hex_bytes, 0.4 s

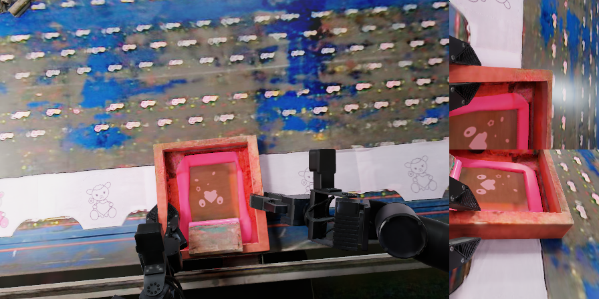R 81 960 71, -55 81 21, 83 54 8, 36. L -139 967 43, -8 71 70, 99 0 11, 21. Camera 994, 0 98 19, 100 0 0

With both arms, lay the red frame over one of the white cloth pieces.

8068047FF800800800B3E7E980E8087FA7E97FD8FB
